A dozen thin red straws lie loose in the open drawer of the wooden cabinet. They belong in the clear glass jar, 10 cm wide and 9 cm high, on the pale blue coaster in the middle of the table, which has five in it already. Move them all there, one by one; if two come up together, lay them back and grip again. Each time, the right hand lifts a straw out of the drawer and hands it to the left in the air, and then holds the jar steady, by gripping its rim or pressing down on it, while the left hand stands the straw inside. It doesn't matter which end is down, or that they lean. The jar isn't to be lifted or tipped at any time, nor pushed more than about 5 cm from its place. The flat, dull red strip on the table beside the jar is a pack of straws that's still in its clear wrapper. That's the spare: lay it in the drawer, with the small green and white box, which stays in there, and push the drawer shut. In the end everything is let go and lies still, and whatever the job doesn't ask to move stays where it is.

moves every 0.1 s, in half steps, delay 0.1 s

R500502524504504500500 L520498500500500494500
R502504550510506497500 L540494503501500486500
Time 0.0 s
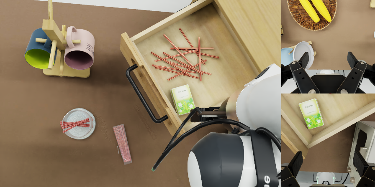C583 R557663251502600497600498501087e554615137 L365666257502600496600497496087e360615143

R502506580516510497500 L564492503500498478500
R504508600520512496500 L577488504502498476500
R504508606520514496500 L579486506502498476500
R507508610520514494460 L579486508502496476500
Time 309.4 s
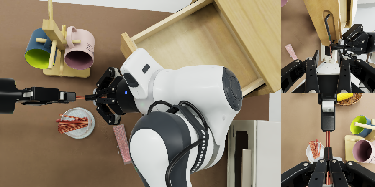C583 R482670262429571500499500600003e552618144 L473667262590543501543410501044e370619152

L498502496
hold
hold
hold
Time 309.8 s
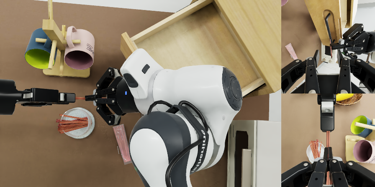C583 R482670262429571499499500600003e552618144 L472667262590543501543410501044e370619152

hold
L500492502500504502477
L500484504498506506477
L500484506498504506460
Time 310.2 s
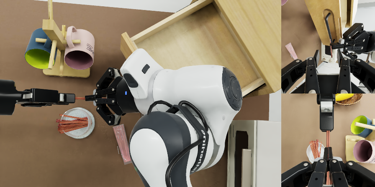C583 R482670262429571499499500600003e552618144 L472666261590543500543410501029e370619152

L501488508500504506471
L501496510500502504479
L499502510500502504491
L501502510
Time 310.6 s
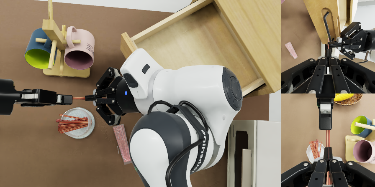C583 R482670262429571499499500600003e552618144 L472665261590544499544410501002e369619152

L501502510
L501502510
L501502510
L501504510
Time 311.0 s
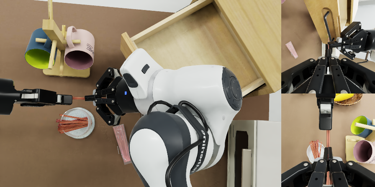C583 R482669262429571499499500600003e552618144 L472665261589545498545411501002e370619152

L501504510
L501504508
R502502500500500500520 L501504508
R500502500500500500520 L499504508
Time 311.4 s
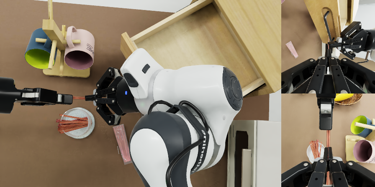C583 R482670262429571499500501600003e552618144 L473665261589545497545411500002e370620153

R500502500500500500520 L498504506
R500502500500500500508
L510498495
L509496493
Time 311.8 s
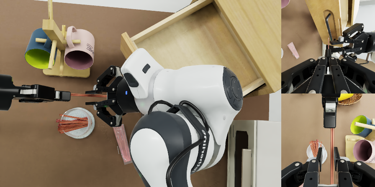C583 R482670262429571499500501600023e552618144 L471666263589545498545411501002e370620154

L508496495
L504498496
hold
hold
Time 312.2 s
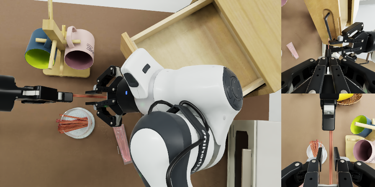C583 R482670262429571499500501600023e552618144 L473665262589545498545411500002e370620154

hold
R498516496500500496500 L474504496500498506498
R497528492502500494500 L449512494499498512498
R495550486501500488500 L425526488500498520498
R493564483503500484500 L406538481498498524498
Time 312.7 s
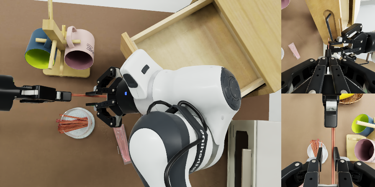C583 R482672261430572498499502600023e552618144 L470667263587549499549413500002e369620153

R493566485503500484500 L404538478498498524498
R491574483505502482500 L411550465496500522498
R492580481506502479500 L422560452496502524498
R492584479506504477500 L429568445496502524498
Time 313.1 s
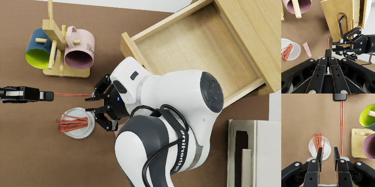C583 R480684258437577496497503600023e551618144 L458673262581559501559419500002e368618149

R492588473506504477500 L439574443496502524498
R492588471506506477500 L447578442496500524498
R491586469506506475500 L452582446498498524498
R491584467506506475500 L458580449498498524498
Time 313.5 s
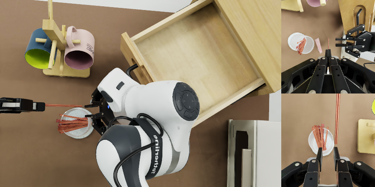C583 R479698254445583496497503600023e549618144 L451684256574568500568426500002e367616145

R491584467506506475500 L464574451500498524498
R491580467506504477500 L470568452500498522498
R494554478507504483500 L479546462499498516498
R495548486507504485500 L481536467499498512498
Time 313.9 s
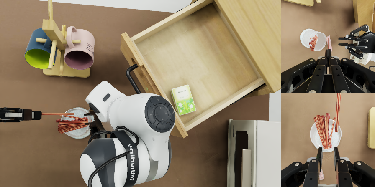C583 R477711249454589496497503600023e547617143 L448695251567575500575433500002e367615142

R497542492507506485500 L482528473499498510498
R498542496505506486500 L482528475499498510498
R494540498505504488500 L484524477499498510498
R492534503505504492500 L488520479499498508498
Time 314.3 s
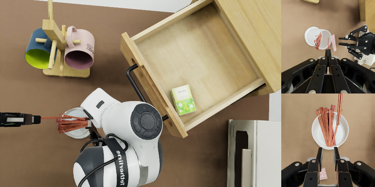C583 R478717247460592496497503600023e546618143 L446698250564577500577436500002e367615141

R493530507506504494500 L491514483500498506498
R495528508506504496500 L493508485
R495524510506504496500 L493506487
R495524512506504496500 L493504487
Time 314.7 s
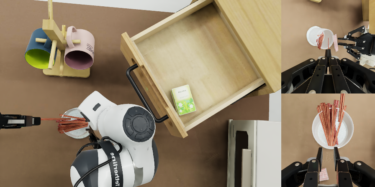C583 R478722245463593496497503600023e545618144 L446700249563578500578437500002e367614140

R493522513506504494500 L493504487
R493520513506504494500 L493504487
R493514513506504496500 L495504488
R493508513506506498500 L497502492
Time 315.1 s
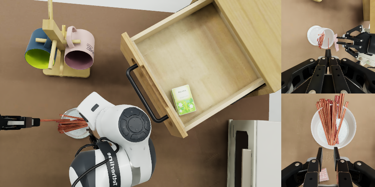C583 R478724245465594497497503600023e545619145 L445700248562578500578438500002e367614139

R495504512506506500500 L498500496
R495502512506504500500
R495502512504504500500
R495502512504504500500
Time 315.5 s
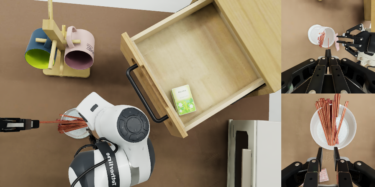C583 R477725246466594497498502600023e545619145 L445700247562579501579438501002e367614138

R495502510
R496502506
R498502504
hold
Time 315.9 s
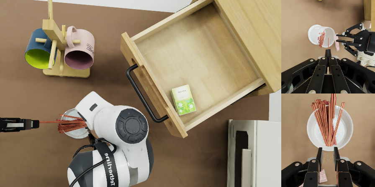C583 R477725247466594499499501600023e545619146 L445700247562579501579438501002e367614138

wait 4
R502510496
R503520492
R507528489 L510518503
R509534487 L520534502
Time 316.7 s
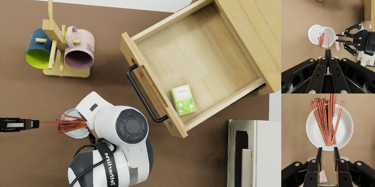C583 R477726247466594499500501600023e545619146 L445700247562579501579438501002e367614139

R507524489 L534558501
R505516490 L548578500
R503516488 L546568500
R503516488 L548572500
